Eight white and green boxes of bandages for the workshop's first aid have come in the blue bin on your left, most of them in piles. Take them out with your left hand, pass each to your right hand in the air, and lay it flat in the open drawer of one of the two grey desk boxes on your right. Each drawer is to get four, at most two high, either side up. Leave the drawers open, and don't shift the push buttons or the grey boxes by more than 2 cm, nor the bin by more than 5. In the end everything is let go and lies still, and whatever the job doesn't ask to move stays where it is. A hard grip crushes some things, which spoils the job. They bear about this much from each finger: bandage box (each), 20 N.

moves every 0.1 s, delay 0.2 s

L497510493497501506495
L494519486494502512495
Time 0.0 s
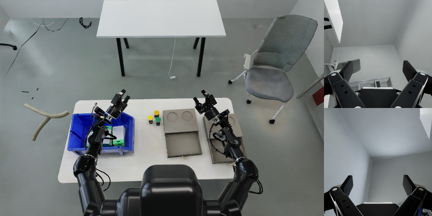C561 R553723405446475580534406493088e602724294 L453731410552479583488402482088e412728297

L490524482494503515495
L489524482494503516500
L490525482493503516500
L490523482493503515500
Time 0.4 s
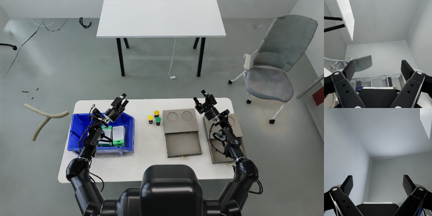C561 R553723405446475580534406493088e602724294 L451738404557494582503401490083e405725293

L490523482494502515500
L490523482494502515500
L491524482493503515500
L490524482493503515500
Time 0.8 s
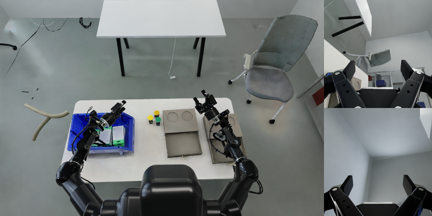C561 R553723405446475580534406493088e602724294 L448748397560514579524403499082e398721288

L491523482494503515500
L491522482494503515500
L491522483493503516500
L491521483493503516500
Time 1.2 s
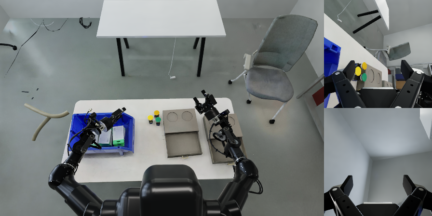C561 R553723405446475580534406493088e602724294 L445758390558535574544411507082e393716285

L491520483494503515500
L491521483494503515500
L491522482493503516500
L492521483493503517500
